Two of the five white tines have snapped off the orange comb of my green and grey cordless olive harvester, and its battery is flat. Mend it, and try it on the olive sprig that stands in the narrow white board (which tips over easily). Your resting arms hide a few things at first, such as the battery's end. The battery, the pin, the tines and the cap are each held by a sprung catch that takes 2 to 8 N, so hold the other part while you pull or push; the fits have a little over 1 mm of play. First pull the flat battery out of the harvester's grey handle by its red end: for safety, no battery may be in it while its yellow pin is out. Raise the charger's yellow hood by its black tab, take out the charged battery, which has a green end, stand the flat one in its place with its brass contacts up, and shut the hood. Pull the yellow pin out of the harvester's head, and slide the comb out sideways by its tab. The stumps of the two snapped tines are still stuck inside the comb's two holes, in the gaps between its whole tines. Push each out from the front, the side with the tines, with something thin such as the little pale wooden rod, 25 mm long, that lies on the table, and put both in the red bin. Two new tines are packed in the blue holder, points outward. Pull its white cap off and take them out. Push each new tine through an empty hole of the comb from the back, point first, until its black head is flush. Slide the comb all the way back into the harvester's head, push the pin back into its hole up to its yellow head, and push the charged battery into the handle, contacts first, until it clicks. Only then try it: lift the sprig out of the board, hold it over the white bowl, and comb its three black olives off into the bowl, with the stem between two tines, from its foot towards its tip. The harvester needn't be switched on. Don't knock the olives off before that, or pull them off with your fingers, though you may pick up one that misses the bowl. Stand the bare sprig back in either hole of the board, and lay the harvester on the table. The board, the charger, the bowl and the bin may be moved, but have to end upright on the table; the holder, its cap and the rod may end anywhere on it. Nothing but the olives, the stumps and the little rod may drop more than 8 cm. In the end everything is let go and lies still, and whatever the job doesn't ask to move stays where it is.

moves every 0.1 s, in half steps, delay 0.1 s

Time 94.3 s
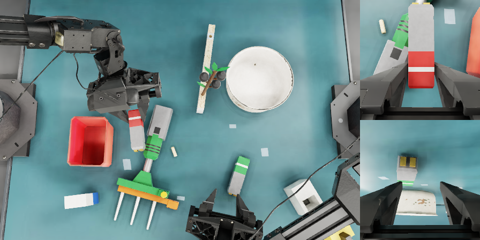C578 R521688244515577561402505517046 L472679285516581443401511487028

R468452498484472502500 L563510436479488498490
R466456504486472503500 L573514446481488499490
R467458506487472501500 L576518452482488502490
R480470508493482500500 L553514468486492503490
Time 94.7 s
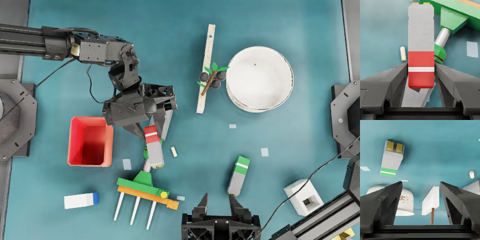C578 R515682243504583556400506498046 L483679275522574436403511478028

R483474510493484500500 L552520470488494504490
R482474509491478499500 L561524467486494503490
R481472511490476500500 L569528462486494503490
R487478513493484500500 L551524467489496502490
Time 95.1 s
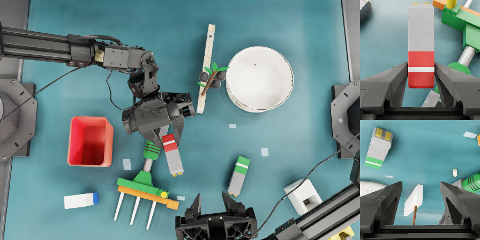C578 R511678243498586552401507485046 L493682271524569432404508474028

R492488512494486498500 L542522473491496503490
R495494511494486498500 L538522475491496503490
R497496508496486499500 L537522477492496504490
R499496509496490499500 L532520478493496503490
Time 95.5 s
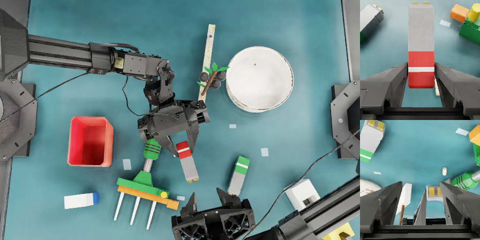C578 R509677244494587548403506476046 L499684268526566429404506471028

R500496507496492499500 L526518479494498501490
R500496507496494499500 L521516483
R500496507498494499500 L520514485496498502490
R502496508498494499500 L517512485
